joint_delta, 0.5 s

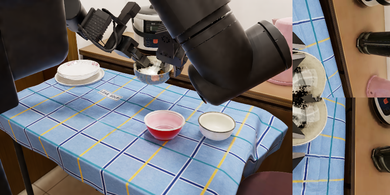R joints -6 -38 28 -119 -87 50 -51, 396 -123 147, 51 25 -82, 17 -97 -19, 25. L joints -9 23 -43 -116 57 46 45, 407 -7 147, 65 -33 -68, -34 -93 12, 10. Camera -320 -497 496, 73 48 -49, 55 -83 0

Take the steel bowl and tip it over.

R532467421464290504429502 L520570412464327381429490
